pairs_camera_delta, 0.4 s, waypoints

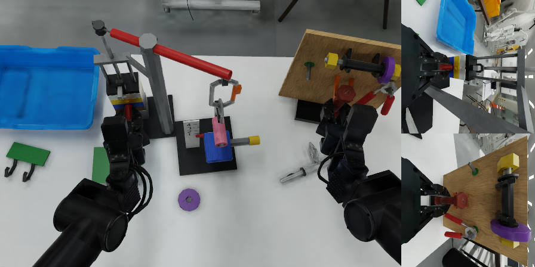R 332 -67 964, 17 -62 76, 98 19 -7, 23. L -179 -49 978, -9 -65 76, 99 -10 3, 18. Camera 1012, 0 -33 -94

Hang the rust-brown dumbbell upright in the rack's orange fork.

R: position x=+5 y=-19 z=+13 rotation rx=+0.1 ry=-0.1 rz=+0.5 grip=-12 | L: position x=+0 y=-3 z=-1 rotation rx=+0.1 ry=+0.1 rz=+0.1 grip=-13
